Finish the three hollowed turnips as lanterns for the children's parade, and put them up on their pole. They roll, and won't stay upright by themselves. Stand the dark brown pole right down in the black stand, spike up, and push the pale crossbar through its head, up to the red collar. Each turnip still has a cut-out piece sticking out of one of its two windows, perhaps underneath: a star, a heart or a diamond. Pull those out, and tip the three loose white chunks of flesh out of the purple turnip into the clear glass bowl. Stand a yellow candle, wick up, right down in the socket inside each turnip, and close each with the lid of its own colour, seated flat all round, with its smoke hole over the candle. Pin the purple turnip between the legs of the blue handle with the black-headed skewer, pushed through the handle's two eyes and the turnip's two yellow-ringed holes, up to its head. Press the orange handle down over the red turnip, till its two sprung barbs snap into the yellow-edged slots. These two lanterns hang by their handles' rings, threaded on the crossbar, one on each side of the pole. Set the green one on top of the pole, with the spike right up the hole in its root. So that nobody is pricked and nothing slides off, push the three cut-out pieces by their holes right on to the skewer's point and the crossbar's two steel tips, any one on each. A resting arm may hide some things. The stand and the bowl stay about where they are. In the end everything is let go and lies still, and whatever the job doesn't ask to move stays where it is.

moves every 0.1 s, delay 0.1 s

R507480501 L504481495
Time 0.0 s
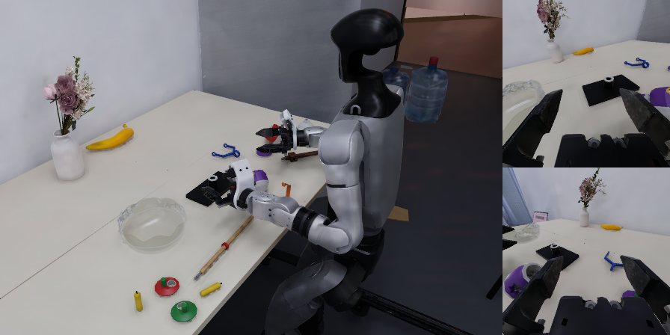C531 R501648541400508499499497600086e589643520 L476650489433514573574515566086e547644429

R514461501500500499500 L507463490
R525459507498502496500 L506460481499500498500
R530470513497504493500 L502469475498499495500
R533481517496505491500 L500479471497498493500
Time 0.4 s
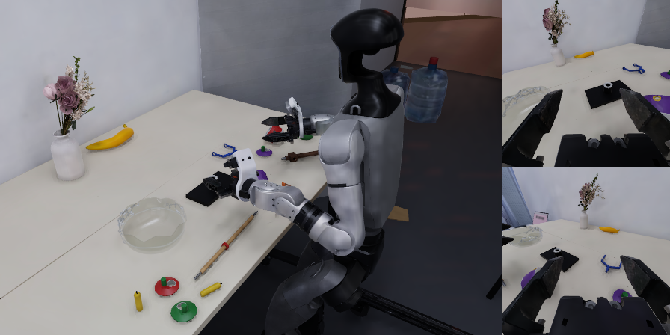C531 R507639543401512500500497600086e593641522 L478640485433516572574514566086e546643426

R534487519496505491500 L498485467496498492500
R536491520496505490500 L496490463495498491500
R537493522496506489500 L495492459495497490500
R526494516497504492500 L496494470497497493500
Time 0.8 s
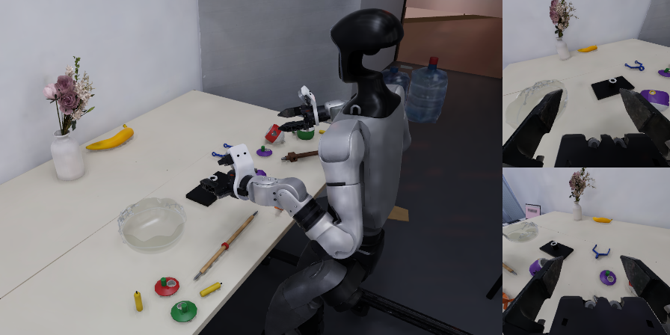C531 R519636549403524505506500600086e601637526 L477635473434526570574510566086e544640421

R527495516497505492500 L496494470497497493500
R531496519497505491500 L495495467496498492500e491484480
R538495523497506489500 L493493460495497491500e490479475
R527494517498505493500 L495496470497497492500
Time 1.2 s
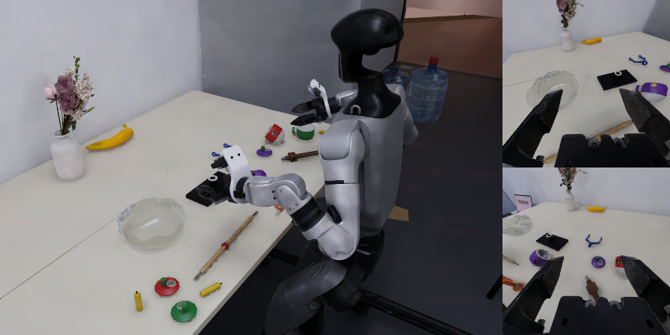C531 R529635555407536509511503599086e606632528 L476633463435535568574507567086e541636415

R528495518497506493500 L494494469498496493500
R531495520497506491500 L494494465497496492500
R538495525496507488500 L492493458495496491500
R528495519497506492500 L494494469497496493500
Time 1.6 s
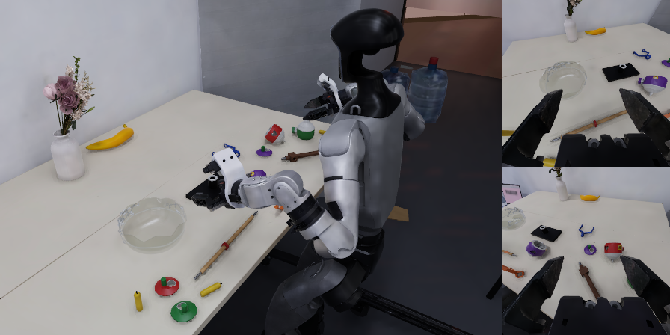C531 R539634561412547512516504599086e611626530 L475632453438544565573503568086e539630409

R529494519497506493500 L493493468498496493500
R532494521497506492500 L493492464498496492500
R537493524497507490500 L492491459496496492500
R528493520498506493500 L493491468498496495500
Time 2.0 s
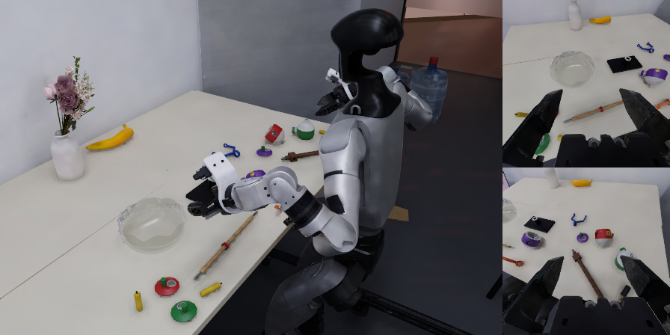C531 R549633566419557514521506597086e615619532 L474631442442554562572498569086e538623404

R525493519499506494500 L492491472498496497500
R522493517500505495500 L493491474498496497500
R522493517500505495500 L493491475497496497500
R518493515501504496500 L494491478498497498500
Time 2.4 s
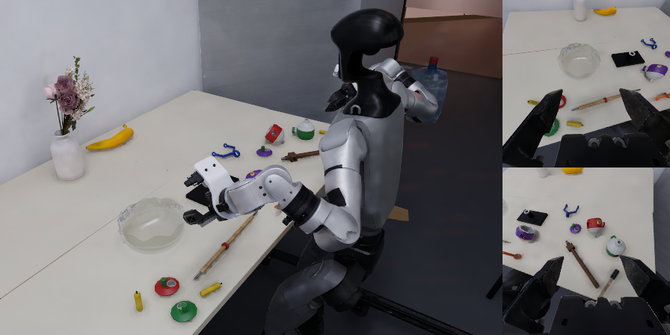C531 R557633571425564515526508596086e617614533 L473629434445559559571495571086e537617401

R515493514501504496500 L494492482499497499500
R513494512501504497500 L494492484499497500500
R511494511501503498500 L495492486499497501500
R511494510501503498500 L495493486498497501500
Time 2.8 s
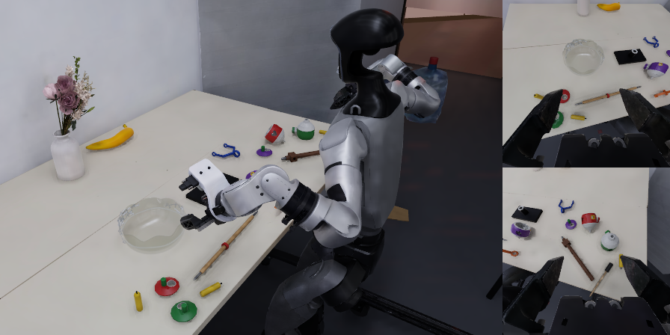C531 R562632573428568516529508595086e618610533 L472629430447562558570493572086e537613400

R510493510502503498500 L495493487498498500500
R510493510502503498500 L495492487
R508494509502503498500 L495493489
R506494508502502499500 L496493492499497502500
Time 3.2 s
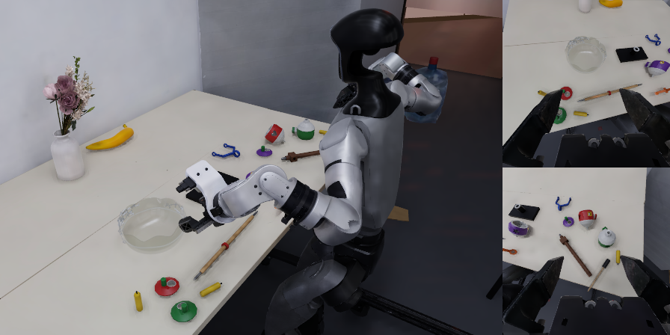C531 R564632575430570517530507595086e618609533 L472628427448564557569492572086e537611400

R504494506 L496493494499498502500
R503495506 L497494495
R503495506 L496494495
R503495506 L496494495
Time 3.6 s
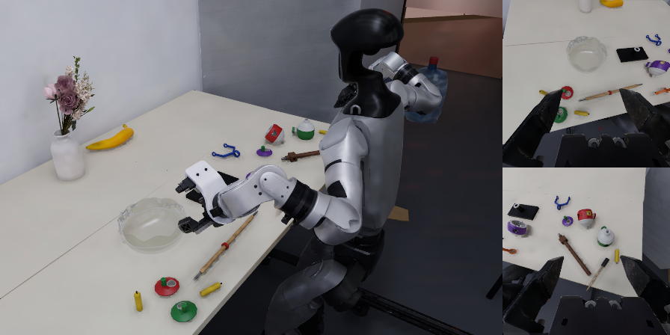C531 R565632575431570517531507595086e618608533 L472628427448564557569492572086e537611400

R503495505 L496494495
R503495505 L497495495
R503495505 L497495495
R503495505 L497495495
R503495505 L497495495
R503495505 L497495495
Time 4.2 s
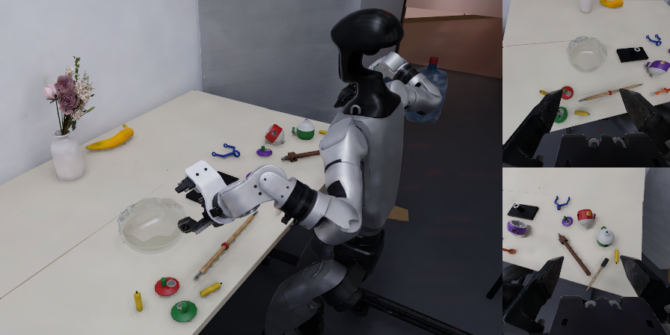C531 R565632575431570517531507595086e618608533 L472628426448564556569492572086e537611400

R502496504 L497495495
R501498502 L497495495
L497495496
L498497498
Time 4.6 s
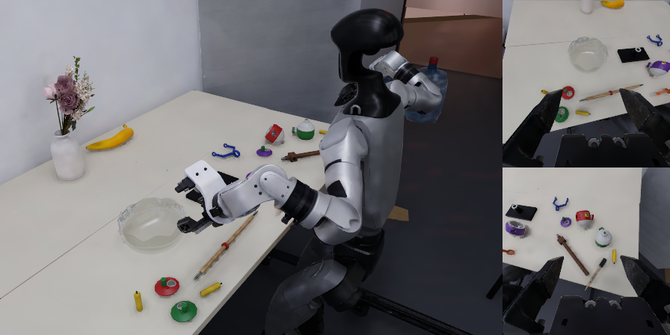C531 R565631576431570519531506595086e618608533 L471627426447564556568493573086e537611400

L499498499
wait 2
R494507496495495499492
R487515490489489497492
R482521487486485495487
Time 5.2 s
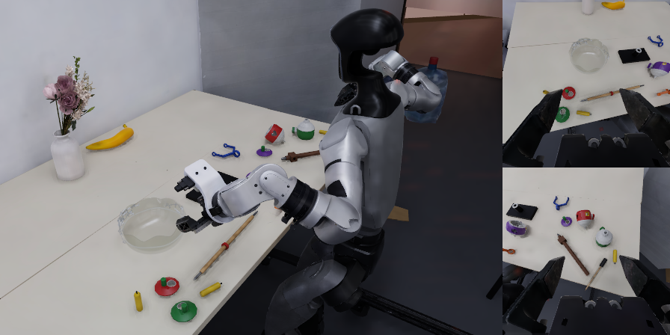C531 R564632576431571515529508595081e618607535 L471627425446564556568494573086e537610400

R482523485487483493491
R482524484489482492487
R483525484491482490491
R484525484493483489487
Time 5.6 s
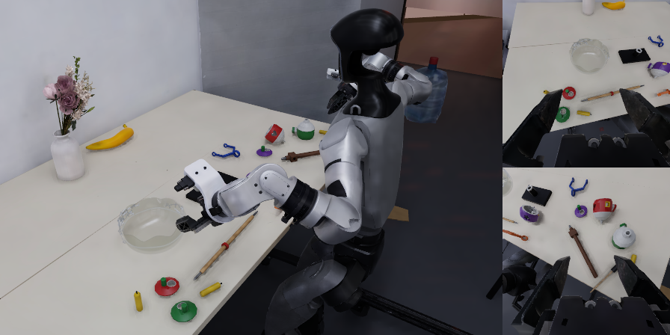C531 R557639571437578492510518598064e612603541 L471627425446563555568494573086e537610400

R485524484495483487491
R487525485498483486488
R488525486500484485492
R491527487503486483488
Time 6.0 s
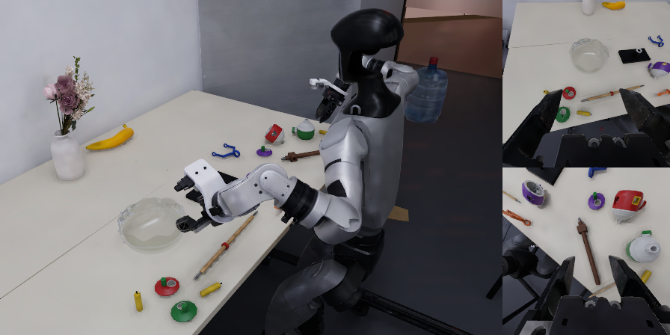C531 R550645566451585478490520598049e603600547 L471627425446564555568494573086e537610400

R493527488506487481492
R494527487508487481492
R494525489509488482495
R498517494507493487500
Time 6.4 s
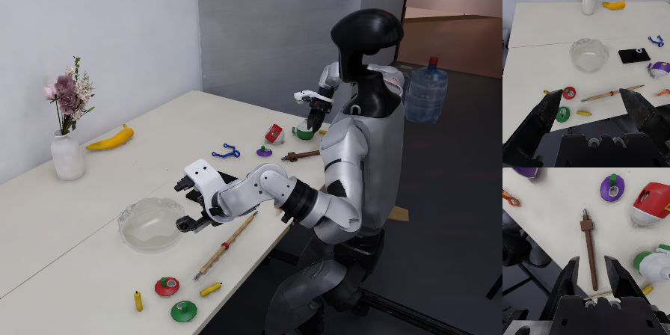C531 R545653562471593479476515596036e594602550 L471627425446564555568494573086e537610400

R498514496507495489500
R496512496508495490500
R491510495509494491500
R496507498507496493500
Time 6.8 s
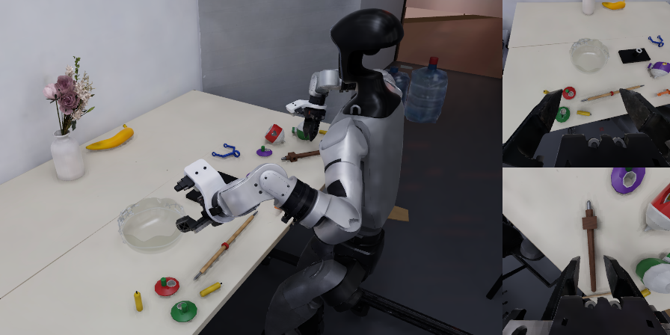C531 R543658560485598485470510595035e588605552 L471627425446564555568494573086e537610400

R497506499506497494500
R496505499506497495500
R493505498506497495500
R494505499507497495500
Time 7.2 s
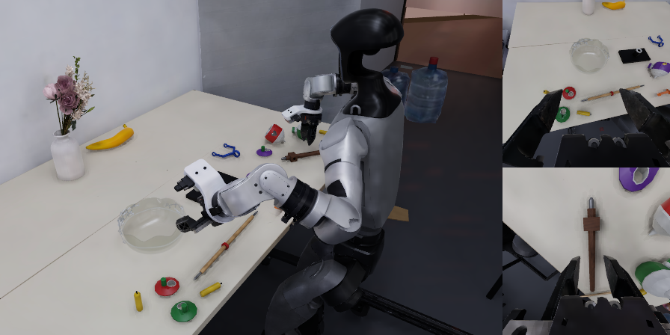C531 R542660558493599491467506594035e583606552 L471627425446564555568494573086e537610400

R494505499507497495500
R495504499506497496500
R495501500504498498500
R497499501
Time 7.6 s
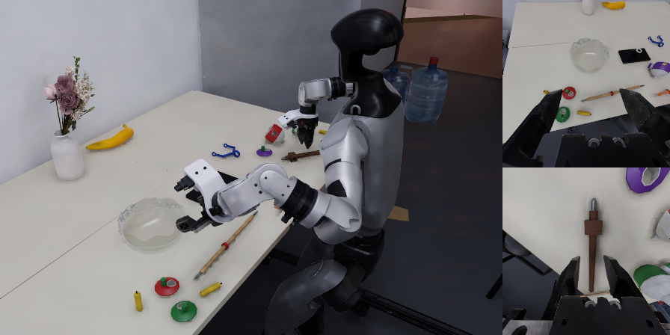C531 R541662557499600497465503594035e579607552 L471627425446564555568494573086e537610400

R496498501
R496498501
R496498502
R496497501
R496497501
R496498501
R496498501
R496497501
R496497501
R496498501
R496498501
R496498502
R496497501
R496498501
R496498501
R496497501
R496498501
R496498501
R496497501
R496497501
R496498501
R496498502
R496497502
R496497502
R496498502
R496498502
R496497502
R496497501
R496497501
R496497502
R496498501
R496497502
R496497501
R495505502
R495511502
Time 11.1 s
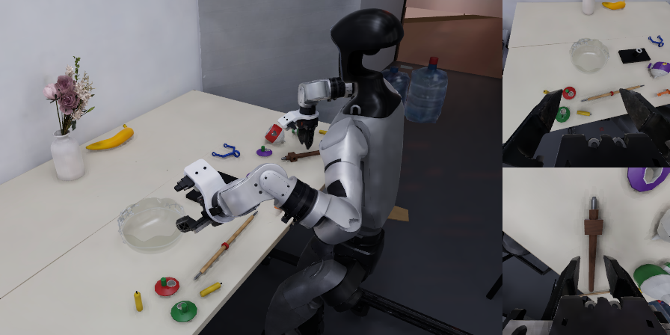C531 R541663557500600497465502594035e579608552 L471627425446564555568494573086e537610400

R495514502502500502500
R495510503502500502500
R494507503502500502500
R494506503
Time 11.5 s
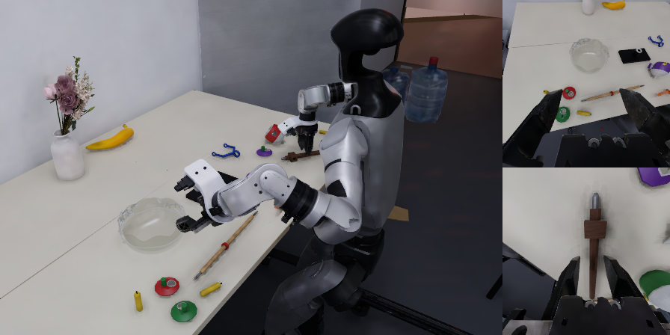C531 R541668557499600498465502594035e579611551 L471627425446564555568494573086e537610400

R495506502
R495506502
R495506502
R495505501
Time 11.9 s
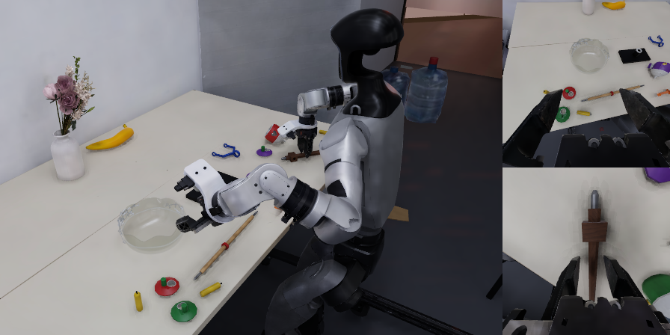C531 R541671557499600498466502594035e578613551 L471627425446564555568494573086e537610400

R495501502
R495499501
R495498502
R495498501
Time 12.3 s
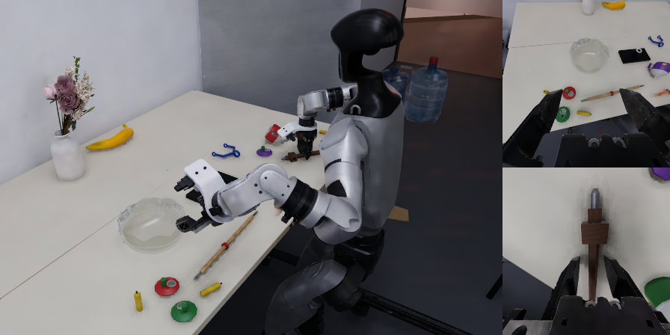C531 R541672557499600498466501594035e578614550 L471627425446564555568494573086e537610400

R495498501
R495498501
R495498501
R495498501
R495498501
R496497501
R498498500
hold
R499499500500499500466
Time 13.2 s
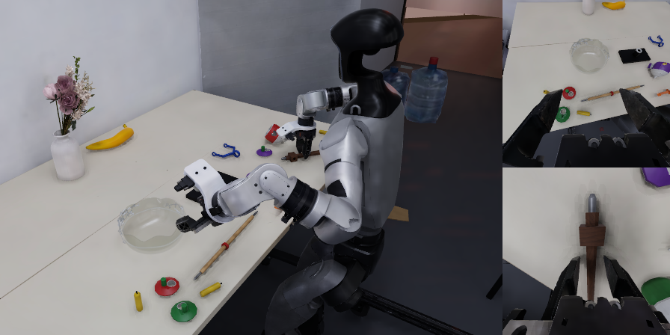C531 R540672558498600499465500594035e578614551 L471627425446564555568494573086e537610400

R499500500500499500465
R499500500501499500480
R500500501501500500487
R500500500500500500487
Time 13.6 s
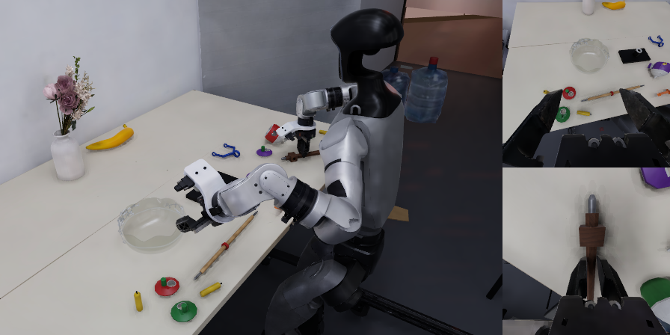C531 R539672558498600499465500594013e578613551 L471627425446564555568494573086e537610400

R500500499500500500487
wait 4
R499485498499499500490
R498470498
R498473497
R492477491496496498490
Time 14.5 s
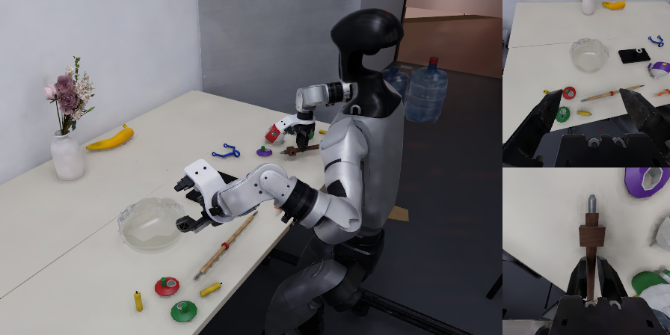C531 R538666558497600501464498593013e577610552 L471627425446564555568494573086e537610400

R484476488493492498490
R478471489493491498490
R489484492495494498490
R487484492495494499490
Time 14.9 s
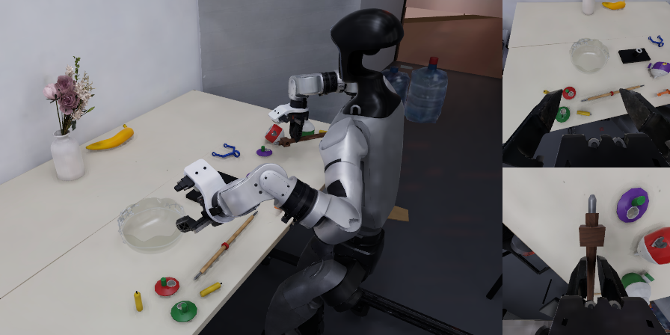C531 R532656555497600494456504590013e572604552 L471627425446564555568494573086e537610400

R483479491494493501490
R475471491493492502490
R483481493495494501490e486480498
R483480494495495502490e488480497
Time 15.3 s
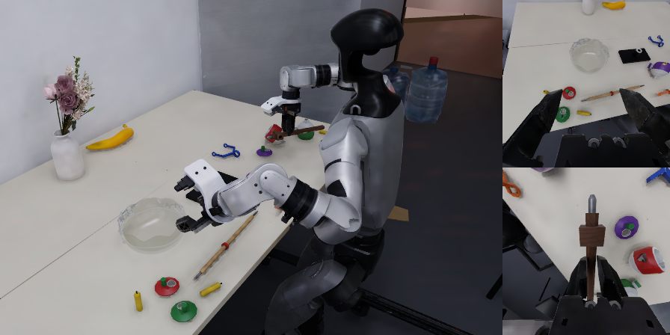C531 R525648551497599488448509585013e567599552 L471627425446564555568494573086e537610400

R481477489492495503490
R476473488491494505490
R482480490493495504490
R482479491494497506490
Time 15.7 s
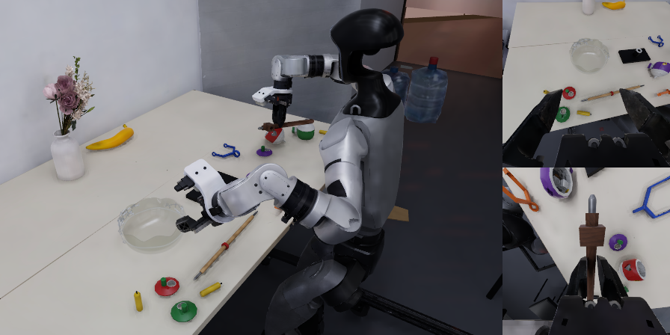C531 R518640548493598481441512580013e562593550 L471627425446564555568494573086e537610400

R478474490493497508490e491483494
R471467487491497511490e488480492
R480477491493498508490
R481481490493500508490
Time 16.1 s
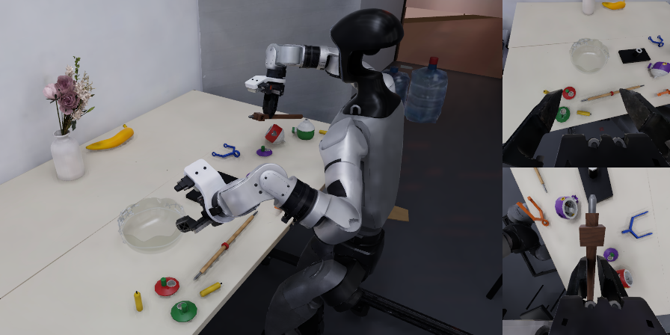C531 R510631545485595473437512577013e559589548 L471627425446564555568494573086e537610400

R477475489493500512490
R472469487492501514490
R471467486492503517490
R470467485491505518490e497489496
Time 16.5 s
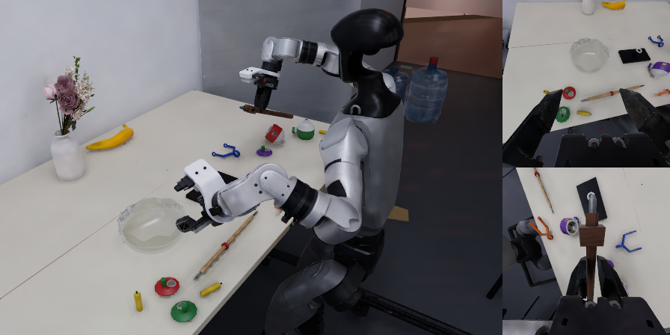C531 R503625541474590466436510576013e556587547 L471627425446564555568494573086e537610400

R477474488493504514490e499490497
R478475487493506515490
R477477487494508517490
R475475483493510520490
